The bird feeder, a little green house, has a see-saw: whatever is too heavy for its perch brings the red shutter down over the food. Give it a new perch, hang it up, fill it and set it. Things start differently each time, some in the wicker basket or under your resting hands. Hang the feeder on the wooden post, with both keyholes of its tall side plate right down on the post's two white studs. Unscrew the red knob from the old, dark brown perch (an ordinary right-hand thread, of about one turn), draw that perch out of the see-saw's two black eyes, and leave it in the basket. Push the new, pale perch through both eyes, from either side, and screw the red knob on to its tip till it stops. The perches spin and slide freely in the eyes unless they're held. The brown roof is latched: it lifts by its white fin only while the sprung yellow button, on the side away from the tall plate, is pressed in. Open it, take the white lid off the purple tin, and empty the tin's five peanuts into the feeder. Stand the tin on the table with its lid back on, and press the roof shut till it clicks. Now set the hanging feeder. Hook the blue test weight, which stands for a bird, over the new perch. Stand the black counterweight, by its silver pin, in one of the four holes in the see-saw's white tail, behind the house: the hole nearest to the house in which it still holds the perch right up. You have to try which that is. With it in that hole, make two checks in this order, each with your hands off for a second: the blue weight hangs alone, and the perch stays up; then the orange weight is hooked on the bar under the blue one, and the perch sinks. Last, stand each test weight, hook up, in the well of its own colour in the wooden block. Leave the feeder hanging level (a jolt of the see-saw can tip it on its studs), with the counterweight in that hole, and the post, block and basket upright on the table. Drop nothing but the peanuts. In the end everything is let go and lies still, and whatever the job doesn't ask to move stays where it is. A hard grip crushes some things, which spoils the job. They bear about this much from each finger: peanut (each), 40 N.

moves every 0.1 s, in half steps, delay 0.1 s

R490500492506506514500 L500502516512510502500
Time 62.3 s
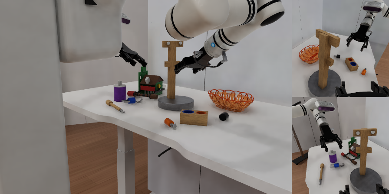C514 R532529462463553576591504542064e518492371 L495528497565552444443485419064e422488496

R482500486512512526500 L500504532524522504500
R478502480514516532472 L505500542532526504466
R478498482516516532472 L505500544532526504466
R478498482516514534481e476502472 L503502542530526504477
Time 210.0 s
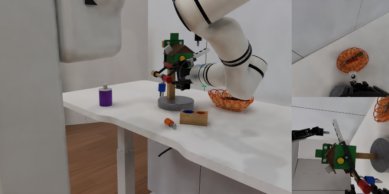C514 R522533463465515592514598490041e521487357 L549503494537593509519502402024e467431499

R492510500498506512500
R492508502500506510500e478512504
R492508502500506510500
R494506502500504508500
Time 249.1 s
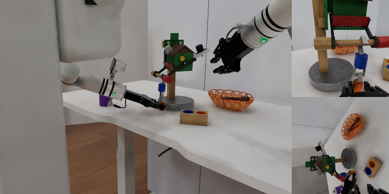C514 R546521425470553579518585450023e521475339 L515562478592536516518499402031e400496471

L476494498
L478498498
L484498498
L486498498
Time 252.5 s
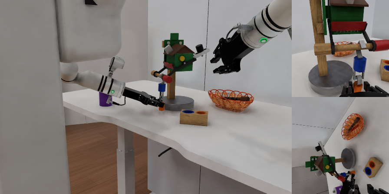C514 R546521425470553579518585450024e521475339 L515560478592535514514502401031e400495475

L512502502
L512502504
L508502502498498500469
L504500500498498500469
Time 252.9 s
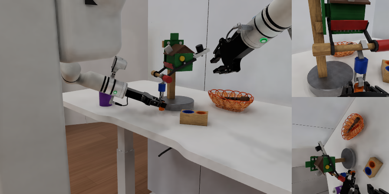C514 R546521425470553579518585450024e521475339 L517561479592535514514502401021e401495475

L500500500500500500480
L500500500500500500480e502500508
L500500500500498500480
hold
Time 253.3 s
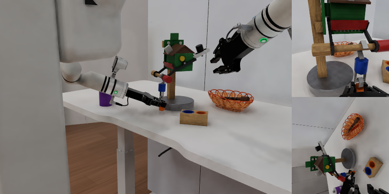C514 R546521425470553579518585450024e521475339 L517561479592536514514502401021e402495475

hold
hold
hold
L496492498
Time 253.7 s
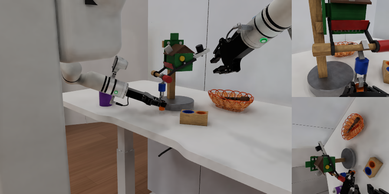C514 R546521425470553579518585450024e521475339 L517561479592536514515501401021e401495475

L492484498
L486484500
L484486500
L488486500
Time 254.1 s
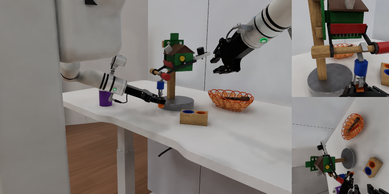C514 R546521425470553579518585450024e521475339 L516557478593535514515502401021e398495474

L492488500
L492490500
L492488500e486494504
L494488502e488494504
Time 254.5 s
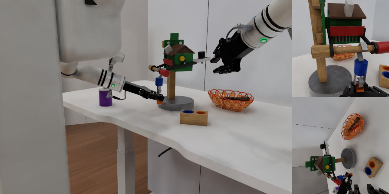C514 R546521425470553579518585450024e521475339 L514554478592535514515502401021e395494472

L496488502
L498488500
L498492500
L494494500
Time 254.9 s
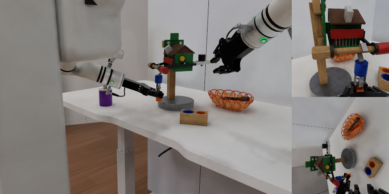C514 R546521425470553579518585450024e521475339 L514552477592535514515502401021e393493472

L490494500
L484500498
L484502496
L488502498
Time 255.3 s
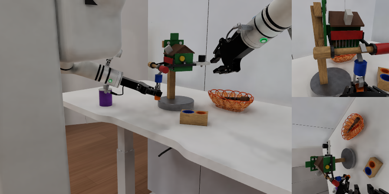C514 R546521425470553579518585450024e521475339 L512551477592536514515502401021e391493471

L490500498
L490502498
L488504498
L488504498
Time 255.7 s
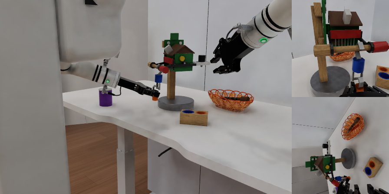C514 R546521425470553579518585450024e521475339 L510551476592535514515501401021e390492472

L488504498
L492504500
L494502500
hold
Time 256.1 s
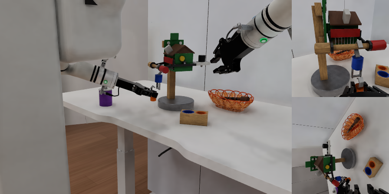C514 R546521425470553579518585450024e521475339 L509552476592535514515501401021e389492472

hold
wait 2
L502500474502510500490
L503502448502520502490
L523500442502522502490
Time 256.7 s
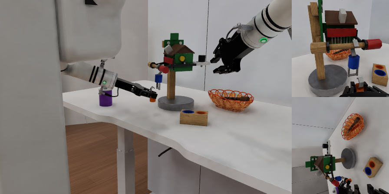C514 R546521425470553579518585450024e521475339 L509552471593536509509502400021e390492472

L541496447504520502490
L557492449502516500490
L561494453500514500490
L563496457500514500490
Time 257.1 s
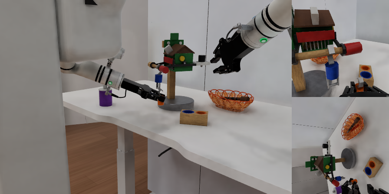C514 R546521425470553579518585450024e521475339 L518552461593537498497504400021e396494472

L564496459500514500490
L566496461502514500490
L568496463502514500490
L566496467500512500490
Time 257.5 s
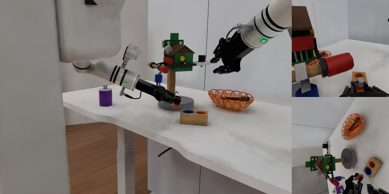C514 R546521425470553579518585450024e521475339 L529552455592538491488505401021e405497471

L556496473500510500490
L546498477500510500490
L526498486
L522496490
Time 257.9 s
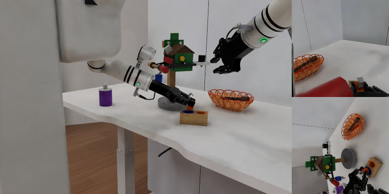C514 R546521425470553579518585450024e521475339 L539552450591539485481505402021e416497473

L524500492500504500490
L524500490e532496516
L520498492
L516498492500502500490
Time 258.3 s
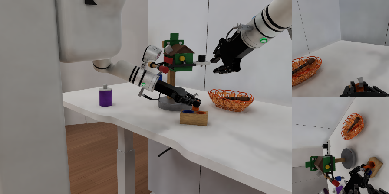C514 R546521425470553579518585450024e521475339 L542553449591539484480505402021e421497475

L516498494
L514498494500504500490
L512498494
L512500496
